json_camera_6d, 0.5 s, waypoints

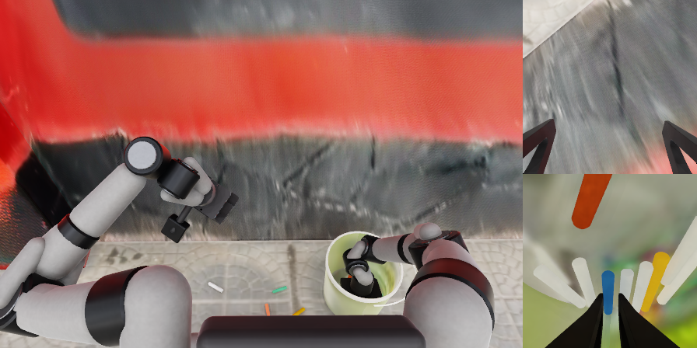R 269 383 1029, 0 84 55, 100 1 -1, 13. L -120 45 806, -1 11 99, -82 -56 5, 89. Camera 1050, 0 -66 -75
{"right": {"position": [0.269, 0.383, 1.029], "rotation": [0.012, -0.549, 0.836, 1.000, 0.010, -0.008], "gripper": 0.013}, "left": {"position": [-0.120, 0.045, 0.806], "rotation": [-0.565, 0.819, -0.097, -0.825, -0.563, 0.053], "gripper": 0.089}}

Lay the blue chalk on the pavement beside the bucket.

{"right": {"position": [0.267, 0.387, 1.033], "rotation": [0.015, -0.559, 0.829, 1.000, 0.017, -0.007], "gripper": 0.000}, "left": {"position": [-0.120, 0.045, 0.806], "rotation": [-0.565, 0.819, -0.097, -0.825, -0.563, 0.053], "gripper": 0.089}}
